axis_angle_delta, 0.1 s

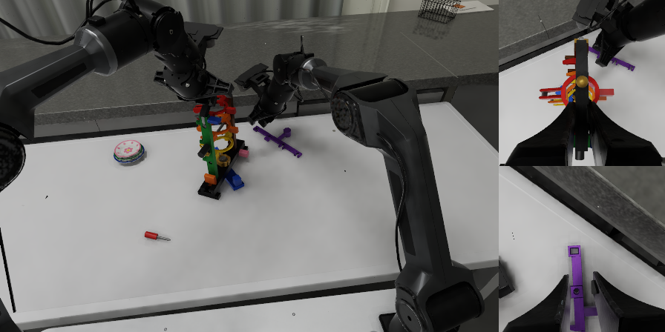R 538 -120 56, 39 14 -91, 61 -78 14, 18. L 392 9 227, 54 -27 -80, -44 -90 0, 12. Camera -172 -31 582, 72 -4 -70, -9 -99 -4

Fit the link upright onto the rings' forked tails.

right position: -0.1 -0.1 -0.3; rotation: -0.03 0.99 0.11 0.4; gripper: 1.8
left gripper: 0.0
